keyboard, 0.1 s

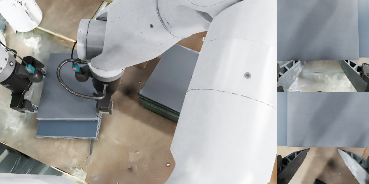R -198 717 339, -22 98 1, 8 0 100, 81. L -382 720 354, 22 97 -1, -8 1 -100, 82. Camera 737, -15 89 43, 99 16 0

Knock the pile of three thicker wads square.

R> d6 r13 s2 e1 L> a5 r13 w2 e1
